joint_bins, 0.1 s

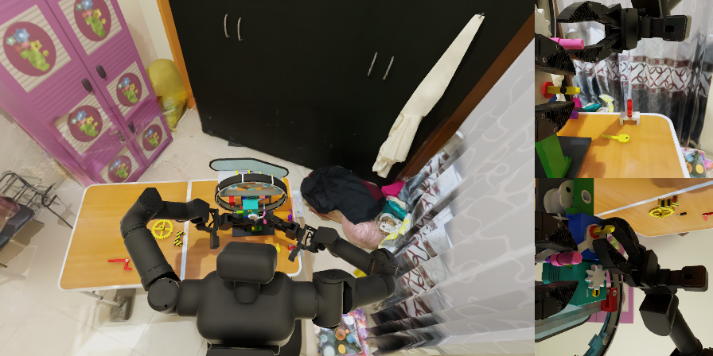R joints -35 -58 74 -96 49 -19 -33, 405 -51 264, 42 91 0, 0 0 100, 37. L joints 84 143 36 -92 -27 -17 31, 392 19 213, 7 -89 -44, -2 44 -90, 33. Camera -142 -42 1521, 52 -1 -85, 2 -100 2

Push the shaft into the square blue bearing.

128 127 128 128 128 127 127 89 127 127 128 127 127 128 128 80
